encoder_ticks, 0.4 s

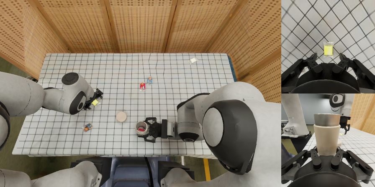R joints -9 24 6 -160 90 108 131, 257 -32 64, 2 97 -26, 100 -2 0, 60. L joints 23 15 -17 -152 18 166 -107, 408 267 21, -1 -1 -100, 79 -62 -1, 85. Camera 167 -49 854, 36 3 -93, 7 -100 -1
1947,2324,2121,227,3070,3272,3533,60,2312,2223,1853,314,2252,3934,828,85

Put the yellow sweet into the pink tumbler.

1947,2324,2121,227,3070,3272,3533,20,2306,2232,1865,314,2262,3950,820,85
